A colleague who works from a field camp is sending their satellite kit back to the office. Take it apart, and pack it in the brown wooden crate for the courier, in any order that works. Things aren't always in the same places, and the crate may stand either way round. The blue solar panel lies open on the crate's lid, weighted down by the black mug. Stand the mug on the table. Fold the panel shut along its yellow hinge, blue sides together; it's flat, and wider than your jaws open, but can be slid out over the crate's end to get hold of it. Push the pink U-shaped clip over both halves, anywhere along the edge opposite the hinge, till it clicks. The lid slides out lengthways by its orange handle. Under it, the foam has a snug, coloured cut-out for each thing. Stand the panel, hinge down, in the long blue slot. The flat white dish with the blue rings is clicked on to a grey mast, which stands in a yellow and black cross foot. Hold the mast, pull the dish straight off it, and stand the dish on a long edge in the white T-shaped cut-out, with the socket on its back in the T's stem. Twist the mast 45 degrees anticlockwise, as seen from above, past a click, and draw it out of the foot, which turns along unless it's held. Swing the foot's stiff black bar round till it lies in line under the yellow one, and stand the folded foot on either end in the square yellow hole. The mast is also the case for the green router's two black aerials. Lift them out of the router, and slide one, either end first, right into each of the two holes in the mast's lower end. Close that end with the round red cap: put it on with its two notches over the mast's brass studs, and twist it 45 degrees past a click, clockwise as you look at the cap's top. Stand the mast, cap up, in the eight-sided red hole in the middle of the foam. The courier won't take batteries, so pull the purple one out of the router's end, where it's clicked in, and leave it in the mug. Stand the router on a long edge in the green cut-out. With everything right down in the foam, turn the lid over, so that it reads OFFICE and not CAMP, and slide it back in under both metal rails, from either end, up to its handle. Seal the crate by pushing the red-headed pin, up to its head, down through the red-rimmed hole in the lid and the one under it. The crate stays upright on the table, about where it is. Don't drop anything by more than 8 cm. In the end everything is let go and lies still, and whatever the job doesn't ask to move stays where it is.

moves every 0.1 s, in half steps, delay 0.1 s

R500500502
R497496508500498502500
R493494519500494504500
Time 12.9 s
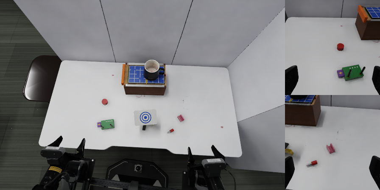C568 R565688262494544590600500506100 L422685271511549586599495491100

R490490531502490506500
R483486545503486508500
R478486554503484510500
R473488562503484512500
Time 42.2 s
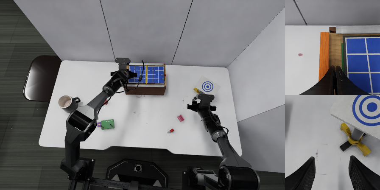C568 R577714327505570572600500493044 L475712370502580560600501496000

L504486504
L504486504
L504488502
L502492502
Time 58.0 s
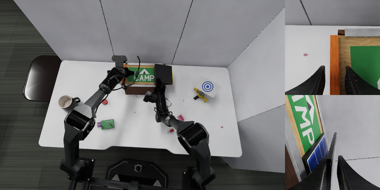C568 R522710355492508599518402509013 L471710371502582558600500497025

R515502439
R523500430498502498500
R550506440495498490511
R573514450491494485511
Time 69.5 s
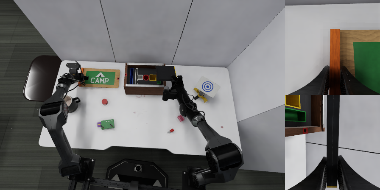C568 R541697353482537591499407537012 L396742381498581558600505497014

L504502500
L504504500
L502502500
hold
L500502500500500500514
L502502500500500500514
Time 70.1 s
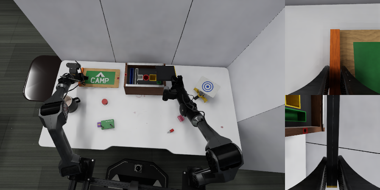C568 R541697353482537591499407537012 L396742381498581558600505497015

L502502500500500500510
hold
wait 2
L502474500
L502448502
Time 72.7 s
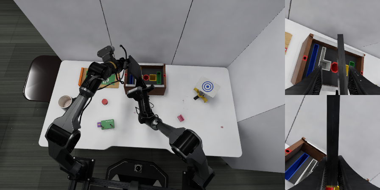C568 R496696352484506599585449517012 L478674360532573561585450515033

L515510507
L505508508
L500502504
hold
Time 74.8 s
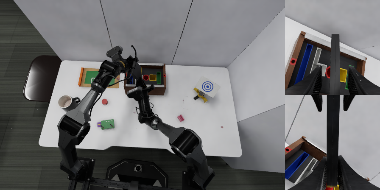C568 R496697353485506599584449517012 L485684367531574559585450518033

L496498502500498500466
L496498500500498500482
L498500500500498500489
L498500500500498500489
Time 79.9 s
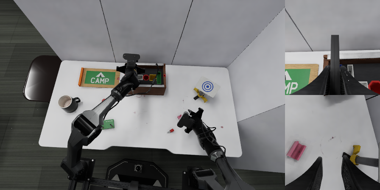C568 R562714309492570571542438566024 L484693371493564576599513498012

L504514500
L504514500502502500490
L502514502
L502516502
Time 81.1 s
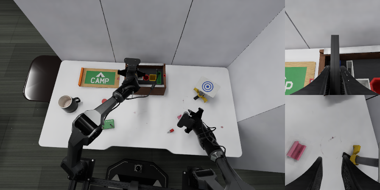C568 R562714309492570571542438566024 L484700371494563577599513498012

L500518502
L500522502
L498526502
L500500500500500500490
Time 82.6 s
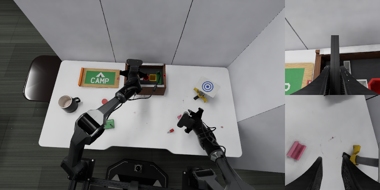C568 R562714309492570571541438566024 L486702371493562578599515497012

L505512488496498494490
L503518484496498494490
L501522482496500496490
L501524482494500496490
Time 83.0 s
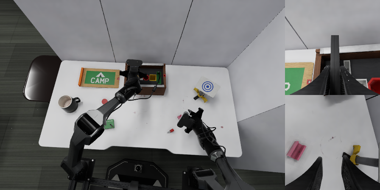C568 R562714309492570571541438566024 L486703370493562578599514498012

L497514490496498494490
L494506494495498490490
L490506499495498488490
L486506501493496488490
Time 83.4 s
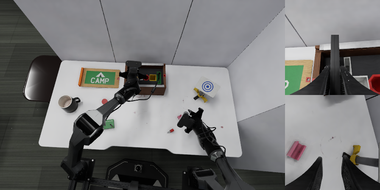C568 R562714309492570571541438566024 L485704370494563577599512497012

L484506503493496488490
L482502503495496488490
L482500503495498490490
L484502503495498490490
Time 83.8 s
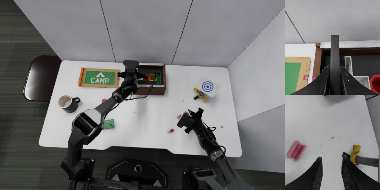C568 R562714309492570571541438566024 L484706371497565576600506498012

L488506501495498492490
L490510501496500494490
L488512501498500494490
L488512501498500494490
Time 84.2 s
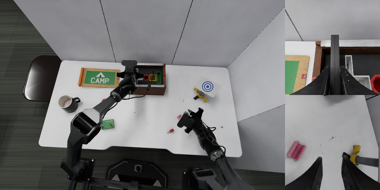C568 R562714309492570571541438566024 L483708371500567574600503498012

L490512501498498494490
L492512501
L492514499
L492518499
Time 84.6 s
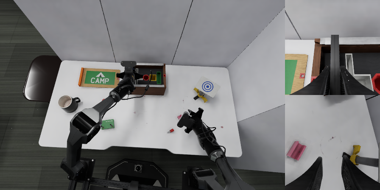C568 R562714309492570571541438566024 L483710371501567574600501497012

L492520501
L494522500
L494526500
L494526500
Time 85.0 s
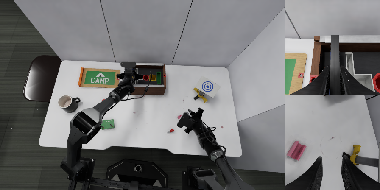C568 R562714309492570571541438566024 L483712371502567574600500497012

L494526500
L494524500
L494524500
L496524500
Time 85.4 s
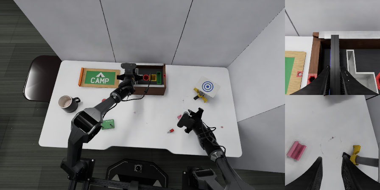C568 R562714309492570571541438566024 L483715371502567574600500498012

L496524500
L496524498
L496520498
L496520500
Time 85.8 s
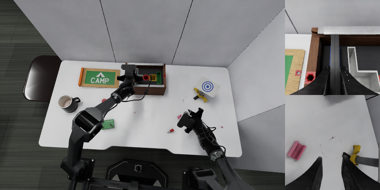C568 R562714309492570571541438566024 L482718371501567574600500498012

L496522500
L496524500
L496522500
L494522500
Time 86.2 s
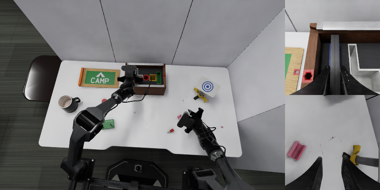C568 R562714309492570571541438566024 L483721371501567574600500498012

L494522500
L494522500
L494522502
L494524502
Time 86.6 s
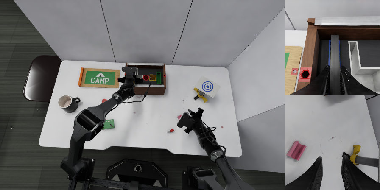C568 R562714309492570571541438566024 L483723371502567574600500498012

L494528500
L492534501
L494540500
L494544500
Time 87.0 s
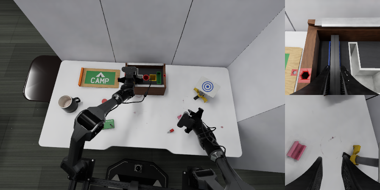C568 R562714309492570571541438566024 L483723372502566575600500498012

L494546500
L500500500500500500490
L500500500
L498506500
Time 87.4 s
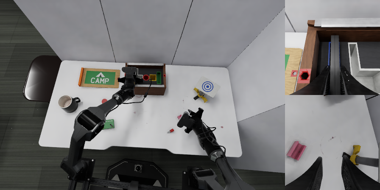C568 R562714309492570571541438566024 L483723372502565576600501497012

L496506502
R486522497485486485509 L496506502498500500514
R471544494468472470509 L496506502500500500511
R463552491459460457513 L496490500500498500507
R465550489456456451510 L490476499
R473544488458454447513 L490454497
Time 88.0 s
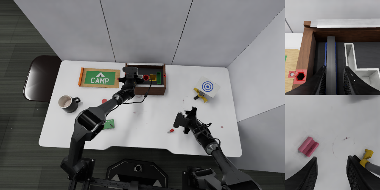C568 R558722307495583556522446581040 L484723372503565576600500496022

R477540488460454443509 L490432495
R483532489463456441513 L491412487
R487526491465456440509 L492404479
R492518495469460440500 L495434482
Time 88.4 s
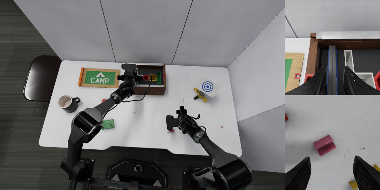C568 R554729305511593535485466593057 L483713371503565576600500497022

R494512496472460442500 L497464486
R500512502476466446500 L497490492
R504512506480470451500 L498496494
R513522511487480467500 L498496494
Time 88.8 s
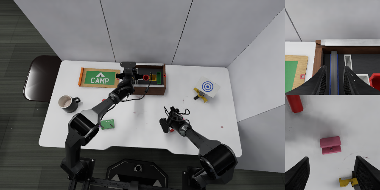C568 R553733304533591525459490591059 L483707370502565576600500497022

R519530515492486479500 L498496494
R513522511497492488500 L500496496
R507508510500496496500 L500496496
R500500506
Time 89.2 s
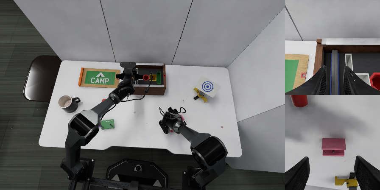C568 R556738305543587523451501587059 L482707369501565576600501498022

R498498506
R496498504
R496498504
R498498504
R498498504
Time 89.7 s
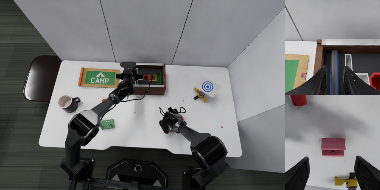C568 R556738305543587523451501587059 L483706369501565576600501498022

hold
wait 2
R506510506
R513524509
R517536511
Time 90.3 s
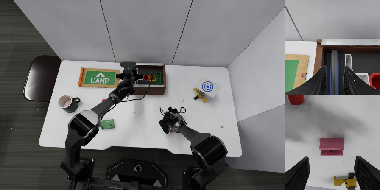C568 R556738306542587524450500587059 L483706369501565576600501498022

R521542508
R522544504
R524544502
R516532499
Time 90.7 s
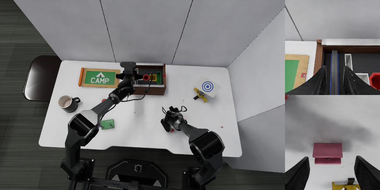C568 R559744309542587525450499587059 L483706369501565576600501498022

R510518495
R505510492
R505508492
R505508492498502498460
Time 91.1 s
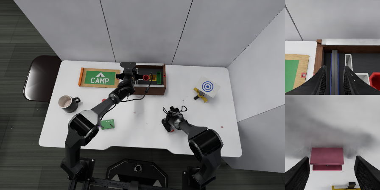C568 R560747310541587525450499587059 L483707369501565576600501498022

R505506490498502496460
R503506492498502498460
R503504492498500498463
R504504494498500498463
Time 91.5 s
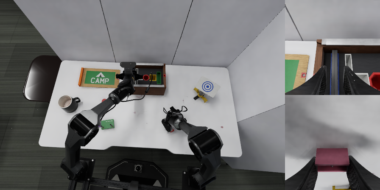C568 R560747310542587525451499587037 L483707369501565576600501498022

R502504494498500498463
R502504494
R502504494
R502504494
R504504494
R504504494
R502502494
R502502496
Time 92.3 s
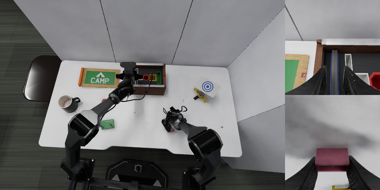C568 R560747310542587526450499587037 L483707369501565576600501498022

R502504496
R500478496 L505494486502512476505
R498452498500500500490 L512488473504524450505
R485442511509504511490 L518480449503532430509
R470436530522506522490 L517470433500532420506
R452442554533508536490 L517464406494532418508
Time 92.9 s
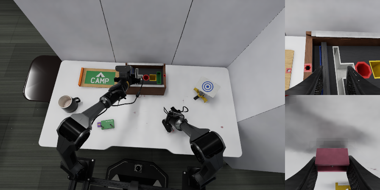C568 R560743308541588524452498588037 L484706362526562574596477485031

R437448569541510545490 L518460390490532417506
R420452580547516561490 L516456368482534417508
R406454587551518570490 L513452355480536421506
R398448586548516577490 L507446355478534425500
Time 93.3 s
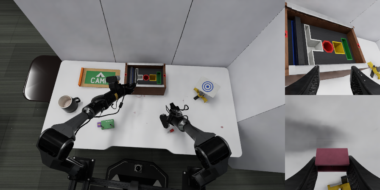C568 R550739316520590539465470588037 L486700339567544560568432474043

R396440580546516581490 L505444355479532429500
R395430568538514583490 L507448375479526437500
R396422558534512586490 L510452393482522445500
R397412546526508586490 L523464438487514461500
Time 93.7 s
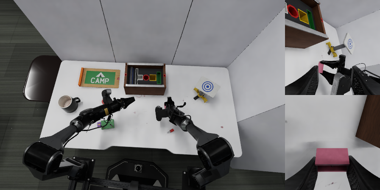C568 R536735325492584553488446583037 L487694319585526545540412476043

R396406536521508591490 L534476477492508475500
R399396524515502589490 L526484498497502484500
R401388513511498589490 L516492503497500490500
R408380499503494590490 L508494505
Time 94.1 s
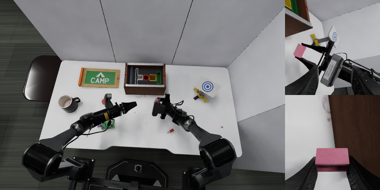C568 R521725329459569560520442579037 L491691313590517541527406479043

R413376488499492590490 L504494506
R420372476493488589490 L504496506
R427368465490482585490 L504496504
R436364455484478583490 L504494504
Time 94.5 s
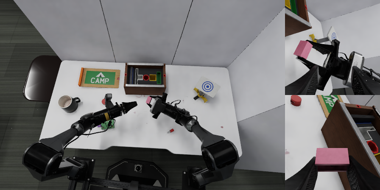C568 R508711326431546555541463583037 L491691313590516541526406480043

R446364444482474582490 L502496504
R465396460490480555490
R482426479500488530490
R494450494507494514490
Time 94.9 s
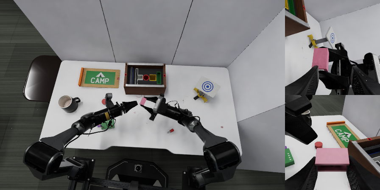C568 R500698319413524543542490590037 L492690314590515541525405479043

R498458500509498509490
R498458502511498507490
R498458502511498507490
R498464502508498505490
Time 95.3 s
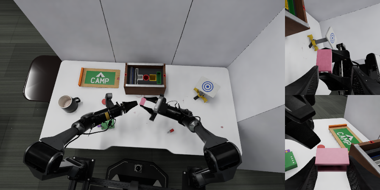C568 R500696318412522542541491591037 L492690314590515541525405479043

R498474504506498504490
R498486502
R500494502
hold
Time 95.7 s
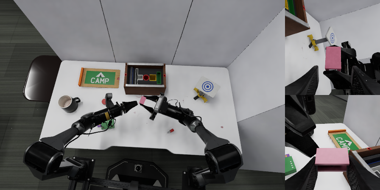C568 R500692318411519542541489591037 L492690314590515541525405479043

hold
hold
hold
L513500507
L525502514
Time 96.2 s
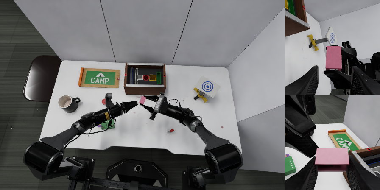C568 R500692318411519542540489591037 L492690314590514541525405479043

L536506519500500498500
L538510521
L538512521500500500500
L538510521
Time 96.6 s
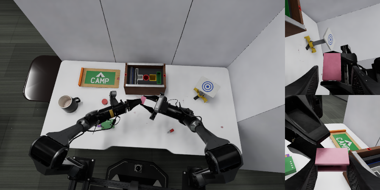C568 R500692318411519542540489591037 L498690317591512540523405478043

L525508514
L513508507
L504506502
L502506500
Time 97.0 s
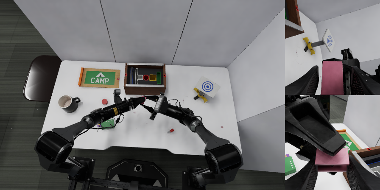C568 R500692318411519542541489591037 L501691319591512540522405478043

L502506498
L502506498
L500504500500500500460
L500502500500500500460
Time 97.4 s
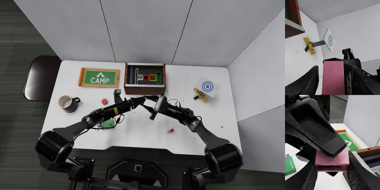C568 R500692318411519542540489591037 L502691319591512540523405478035

L500502500500500500472
L500500498500500500476
L500500498500500500476
L500500498500500500476
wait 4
R500502500500502500514
R500502500500502500514
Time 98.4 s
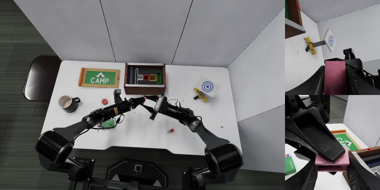C568 R500692318411518542540489591038 L502692319590513541523405478024

R500502500500500500511
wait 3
R512500493
R525496486
R541494479
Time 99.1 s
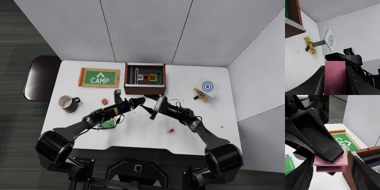C568 R501692318411518543541489590049 L502692319591513541523405478024

R546492474
R550490470 L485482537507482519490
R554490468 L471466572517466541490
R536494477 L464450609524454556490
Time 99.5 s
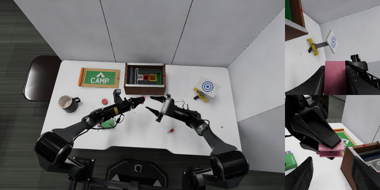C568 R508690315412518543542488590049 L501691322588518545530407478024

R517500487 L461442627529450560490
R503502492 L470454635525454564490
R502502494 L480466634521460567490
R502502494 L497502625513470569490
